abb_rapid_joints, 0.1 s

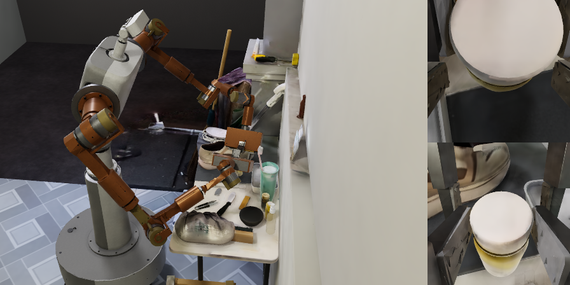R joints 148 -82 -105 -83 62 67 -44, 463 8 129, 18 83 -53, 98 -21 0, 32. L joints 15 82 -44 -79 -65 80 37, 468 28 104, -11 -52 -84, -98 20 0, 57. Camera 519 -1561 1300, -9 82 -56, 99 10 0
T_ROB_R: MoveAbsJ [148.0,-81.6,-105.2,-83.1,62.3,67.4,-44.3], vmax, fine, tool0;
T_ROB_R: g_MoveTo 31.5;
T_ROB_L: MoveAbsJ [14.6,82.2,-43.9,-79.3,-64.9,79.5,36.8], vmax, fine, tool0;
T_ROB_L: g_MoveTo 56.7;

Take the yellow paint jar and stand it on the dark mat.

T_ROB_R: g_MoveTo 0.0;
T_ROB_L: MoveAbsJ [14.7,82.6,-43.6,-78.8,-64.5,79.0,36.8], vmax, fine, tool0;
T_ROB_L: g_MoveTo 55.7;
